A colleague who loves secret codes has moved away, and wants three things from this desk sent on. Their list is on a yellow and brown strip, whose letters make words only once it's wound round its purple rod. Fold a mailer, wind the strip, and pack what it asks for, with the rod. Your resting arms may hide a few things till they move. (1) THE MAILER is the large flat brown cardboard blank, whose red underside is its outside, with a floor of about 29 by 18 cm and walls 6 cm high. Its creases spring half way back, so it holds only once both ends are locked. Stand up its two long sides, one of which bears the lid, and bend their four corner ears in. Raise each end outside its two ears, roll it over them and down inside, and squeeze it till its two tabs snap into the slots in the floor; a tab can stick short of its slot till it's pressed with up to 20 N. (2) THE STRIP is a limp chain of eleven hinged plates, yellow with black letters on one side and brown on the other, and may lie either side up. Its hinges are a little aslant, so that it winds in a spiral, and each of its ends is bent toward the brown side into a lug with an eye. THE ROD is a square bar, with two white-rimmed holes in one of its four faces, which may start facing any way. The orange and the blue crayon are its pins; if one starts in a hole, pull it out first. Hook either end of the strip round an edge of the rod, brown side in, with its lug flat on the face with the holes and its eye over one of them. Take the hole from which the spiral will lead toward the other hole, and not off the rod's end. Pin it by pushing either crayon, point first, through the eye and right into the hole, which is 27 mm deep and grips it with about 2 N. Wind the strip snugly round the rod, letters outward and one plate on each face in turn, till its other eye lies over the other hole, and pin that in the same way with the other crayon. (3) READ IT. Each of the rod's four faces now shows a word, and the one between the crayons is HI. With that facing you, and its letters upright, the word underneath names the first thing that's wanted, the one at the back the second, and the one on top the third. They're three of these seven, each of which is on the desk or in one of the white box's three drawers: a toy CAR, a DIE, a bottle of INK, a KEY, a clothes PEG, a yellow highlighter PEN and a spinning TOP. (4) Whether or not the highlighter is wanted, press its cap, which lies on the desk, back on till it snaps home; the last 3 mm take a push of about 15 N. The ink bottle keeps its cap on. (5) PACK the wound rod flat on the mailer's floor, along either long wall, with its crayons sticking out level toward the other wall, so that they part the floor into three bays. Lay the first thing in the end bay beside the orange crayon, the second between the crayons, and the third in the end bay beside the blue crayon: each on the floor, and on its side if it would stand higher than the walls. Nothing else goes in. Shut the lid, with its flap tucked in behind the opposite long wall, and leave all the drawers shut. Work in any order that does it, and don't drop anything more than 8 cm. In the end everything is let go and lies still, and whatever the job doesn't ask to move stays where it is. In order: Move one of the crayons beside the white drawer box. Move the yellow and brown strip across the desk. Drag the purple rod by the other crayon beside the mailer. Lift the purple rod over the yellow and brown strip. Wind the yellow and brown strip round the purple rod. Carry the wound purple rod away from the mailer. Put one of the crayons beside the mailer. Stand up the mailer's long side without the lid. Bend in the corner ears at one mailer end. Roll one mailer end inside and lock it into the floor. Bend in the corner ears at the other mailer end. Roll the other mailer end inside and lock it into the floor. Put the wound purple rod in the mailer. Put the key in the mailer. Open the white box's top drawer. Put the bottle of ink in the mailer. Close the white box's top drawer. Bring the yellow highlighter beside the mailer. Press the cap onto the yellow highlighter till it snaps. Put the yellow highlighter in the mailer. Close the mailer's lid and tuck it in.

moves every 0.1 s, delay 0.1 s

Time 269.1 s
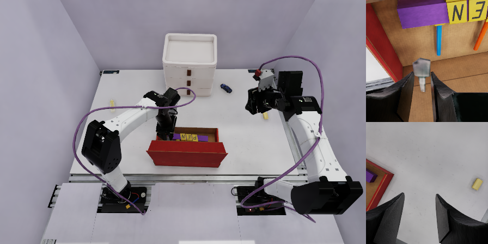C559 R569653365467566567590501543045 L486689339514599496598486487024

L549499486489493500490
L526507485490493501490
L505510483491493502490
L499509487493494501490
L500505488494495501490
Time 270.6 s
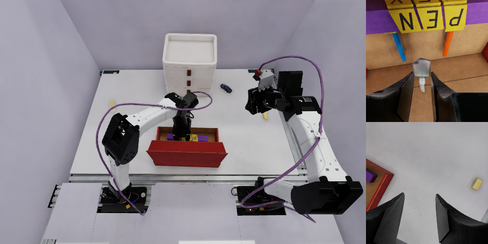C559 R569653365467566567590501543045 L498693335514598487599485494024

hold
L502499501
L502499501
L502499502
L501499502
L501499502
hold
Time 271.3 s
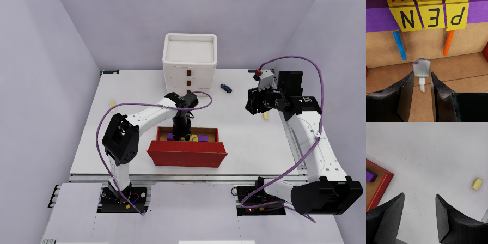C559 R569653365467566567590501543045 L498693335514598487599485495024

hold
L503503503502501499490
L505507504503502498490
L505517505503502498490
L505527505503502498490
L502537504503502500490
L501542503502502500490
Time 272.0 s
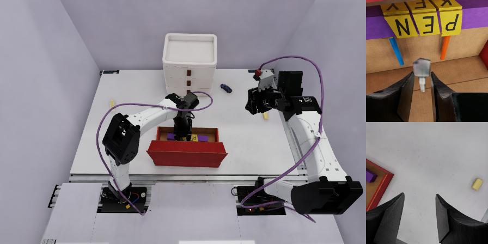C559 R569653365467566567590501543045 L500695336516598489598483494024

L501539504503502500490
L501534505504501499490
L501526504504501499490
L500520504504501499490
L500514503503501500514
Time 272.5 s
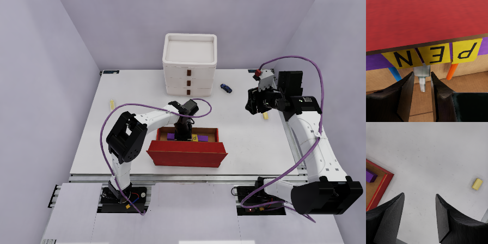C559 R569653365467566567590501543045 L500706337516598490598483494024

L498511502503501500511
L497510500502501501510
L496509499
L496508499
L496508499
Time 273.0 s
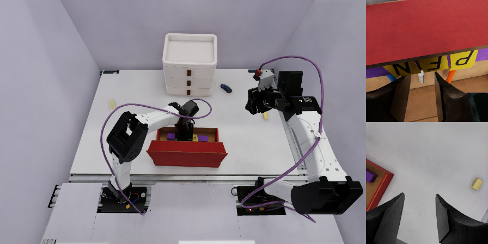C559 R569653365467566567590501543045 L501708337517598492598482493035

L496507499
L497504499
L499502500
hold
hold
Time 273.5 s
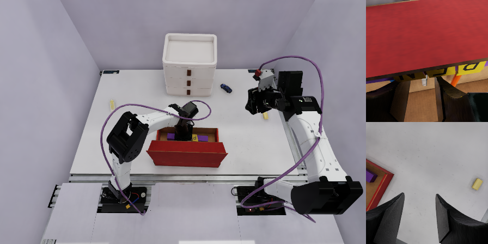C559 R569653365467566567590501543045 L500710337515598492598484493035

hold
hold
hold
R492501507502500498500 L500492500
R483503513504499497500 L500485500499500500500
R465506528508500495500 L500469499
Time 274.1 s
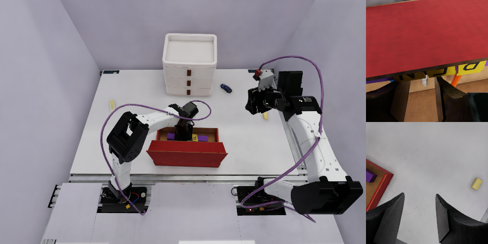C559 R568653365468566568590499544045 L500710337515598492598484492035

R450509541512501494500 L500453498497500500500
R442512551516506494500 L500439497
R442514557518511496500 L498432495
R445513559521518499500 L489432491
R447508561523522503500 L482433489
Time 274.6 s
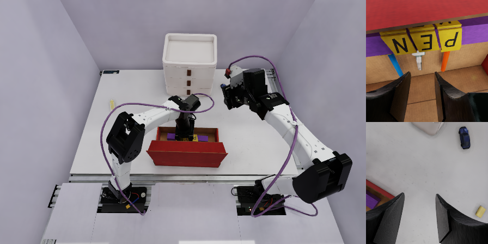C559 R546658378469560574587487547045 L501697339515599492598484492035

R447505561525525507500 L464439497504503494500
R446502560526526510500 L449445507511505488500
R446496561527528514500 L437449517519506485500
R444486561529529517500 L435453522525508484500
R450478555528529519500 L444457526530511485500
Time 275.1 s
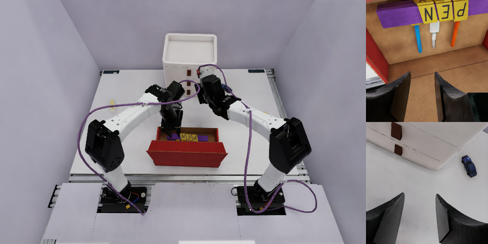C559 R519669400488541591596481522045 L483677342524597504596477487035

R457478547525527520500 L449461528532512487500
R473480533519522517500 L449463530534511492500
R485482523515518514500 L449462532536511495500
R497485512510513509500 L449460532538510499500
R501487505507509507500 L448459533539510502500
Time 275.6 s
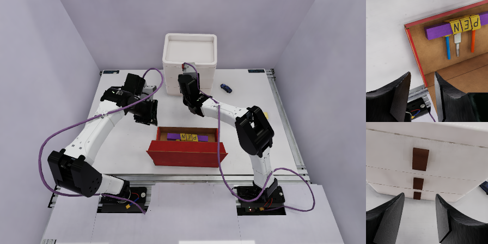C559 R506667412503521598600492499045 L462667351533588534593476473035

R501491501505505504500 L454462531537509505500
R500494499503503503500 L460464529534508507500
R499495499503503502500 L473471524527508506500
R499497499502502502500 L483475519521507505500
R499497499502502502500 L493481513515505502500
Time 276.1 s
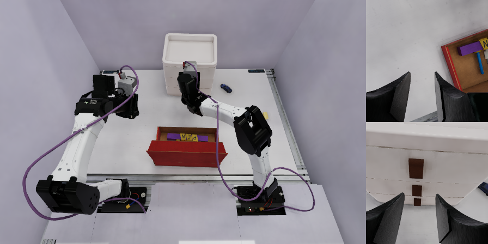C559 R506665414507517598600496494045 L443657360528573562593496462035

R498499499 L499485509510504500500
L501487505508503499500
L501487505507502498500
R500502500 L501488504506502497500
R500502500 L502488503506501497500
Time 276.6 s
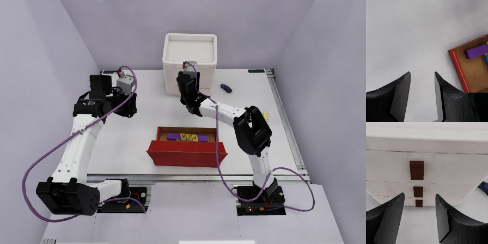C559 R506664413508516598600498492045 L442656362529571565591500460035

R500502500 L502489503505501497500
R500502500 L502492502504501498500
L502497501
hold
hold
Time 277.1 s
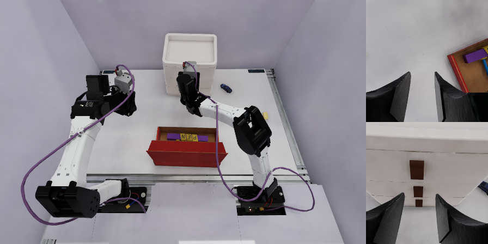C559 R506664413508516598600498492045 L443654363531567568591500458035

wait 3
R499501503
R498500506
R497499511
R498497514
R500497511
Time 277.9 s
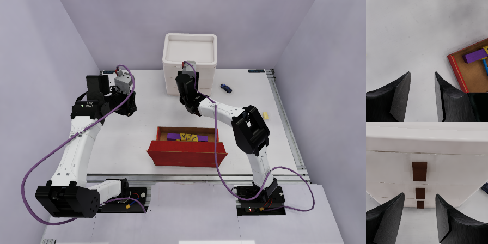C559 R504664415508515598600498492045 L443654363531567568591500458035

R501498510
R503500510
R504499512
R505500513
R507500514
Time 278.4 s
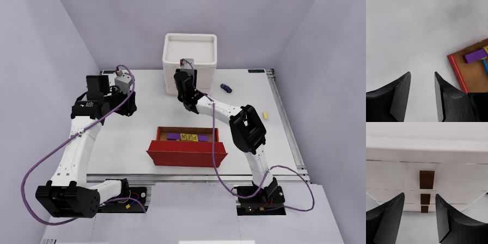C559 R503663417508515599600499493045 L443654363531567568591500458035

R507500511
R506500509
R506500508
R505500507
R505500506
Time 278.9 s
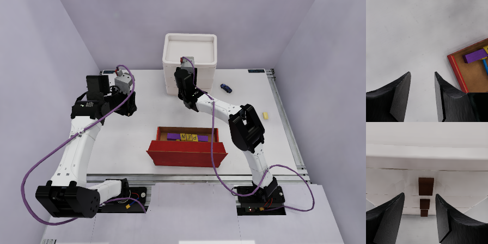C559 R503663420508515599600499492045 L443654363531567568591500458035

R506501505
R506500505
R506500505
R505499505
R504500503499499499460
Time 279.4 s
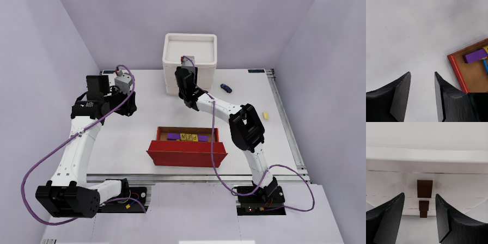C559 R504663421508516598600499492045 L443654363531567568591500458035

R501501501499499499460
R499501499499499499468
R498501499500499499481
R498501499500499499481
R498500499500499499481
R498501499
R498501499
R498501499
R498501499
hold
R499501494
R499501489499499499490
R499501476497500499490
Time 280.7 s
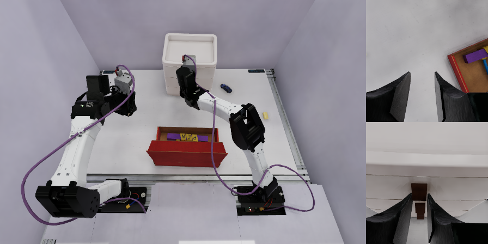C559 R505663422508516598600498492020 L443654363531567568591500459035

R499502464494500500490
R498504453491500500490
R498504447488500500490
R498504445486501500490
R498504444485501500490
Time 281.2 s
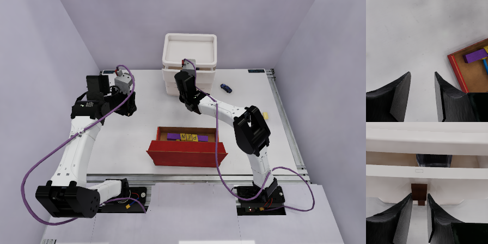C559 R504663412508521598600499493020 L443654363531567568591500459035

R498504443484500500490
R498505441483500500490
R499504444483499500490
R499504448484499500490
R500503458486499500490
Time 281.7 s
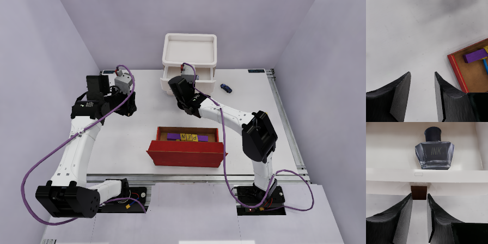C559 R503664395508537593600499492020 L443654363531567568591500459035

R501502467489500499490
R502502476492500499490
R502501481494499499490
R502501484495499499490
R502501485495499499490
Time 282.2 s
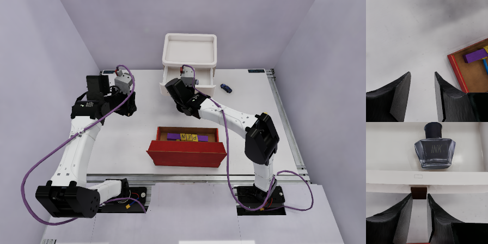C559 R502665390508543590600499492020 L443654363531567568591500459035

R502501486496499499490
R502501486496499499490
R502501488496499499490
R503501491497499499490
R503500495
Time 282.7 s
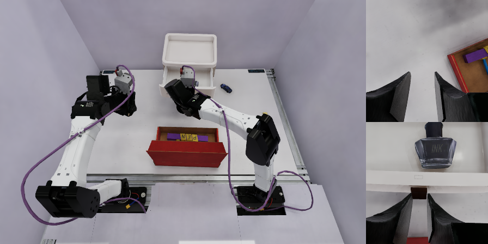C559 R502665387507546589600499493020 L443654363531567568591500459035

R503500499
R503500501
R503500501
R503500501
R503500501
R503500501
R503500500
R502500500
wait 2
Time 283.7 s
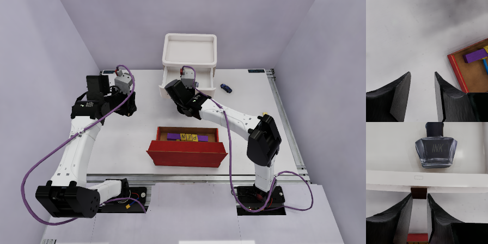C559 R502665387506546588600499493020 L443654363531567568591500459035

hold
hold
R501500501500501499521 L508498506500501500540
R502500501500501499521 L517497512499502499540
R501500501500501499520 L535493526499502497537
R498496504503502503500 L549489541500502495510
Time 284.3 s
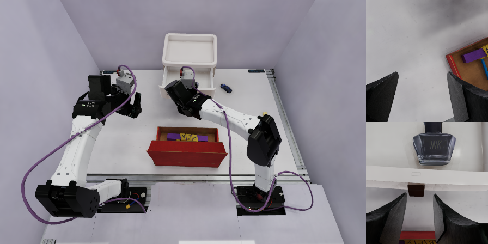C559 R504666386508548587600494495038 L446654363532568566590499457074

R495494498504502505500 L557484551501499494506
R495494492504502505500 L559481556503496493500
R518490485498495502500 L559478559504493492500
R540482481492489501500 L559476560505491491500
R560475481489483500500 L559477560505489490500
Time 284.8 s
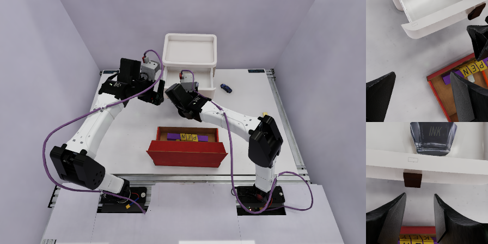C559 R506669381506552585599490498040 L469652378539569562588492454081

R569470485488480501500 L560478559504487489500
R569478484487478500500 L560480558504486489500
R563490480486475498500 L561480557504486488500
R559498477487475499500 L557484554502485488500
R558500476488475500500 L555487550501485489500
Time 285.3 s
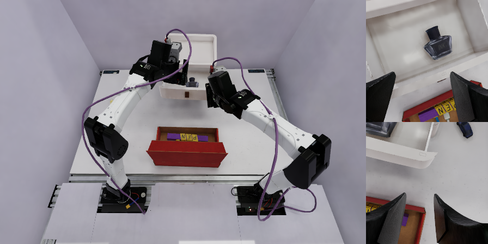C559 R536657375491563577598492518040 L495646398540561568591483462081

R558496476492477503500 L535507534497487495500
R557492478495479505500 L517529517492490501500
R549493480498482505500 L499540502489493506500
R541494482500484506500 L495531502492494506500
R523497487501486505500 L495515505497495503500
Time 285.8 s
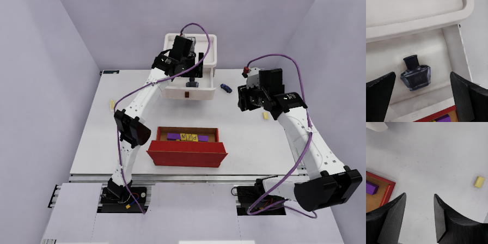C559 R564654367479568570594496533040 L509650407536563569593478471081

R513499492501489505500 L497506506500497502500
R500500497501491504500 L498502506
R496500501501493504500 L499501506
R496500503501496503500 L499501506
R497499504501497503500 L499501506
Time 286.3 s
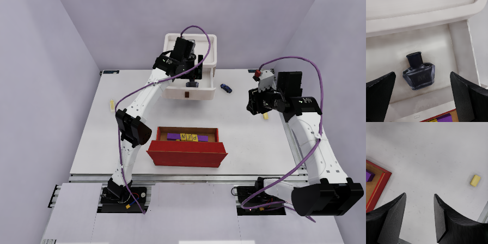C559 R570653364470567568591499542040 L508652407534565568594479474081

R498500504501499503500 L500502505
R498500504501499503500 L500503504
R498500504 L500502502
R498498505
R499497505
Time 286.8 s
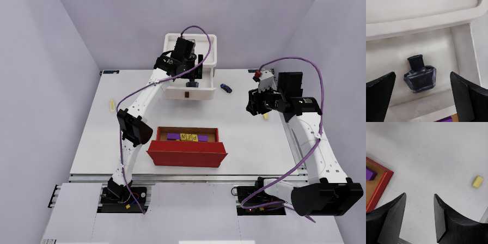C559 R569654363468567567590500543040 L508653408532565569595480475081

R500498505
R500499504
R500500503
R500501502
hold
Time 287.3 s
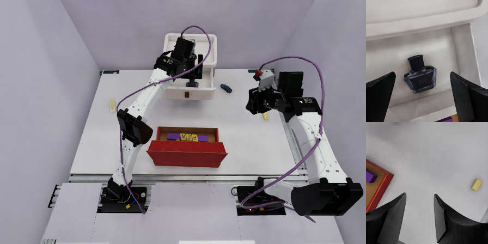C559 R569653364467565568590500543040 L508653408532565569595480475081

hold
hold
hold
hold
hold
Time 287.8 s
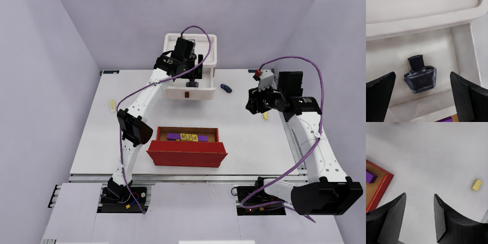C559 R569653365467566568590501543040 L508653408532565569595480475081

hold
L500503498499500500500
L501506497498500501500
L502515496496499502500
L503519496496498504500
L501528497494498505500
L501536498493497507500
L500541499492497507500
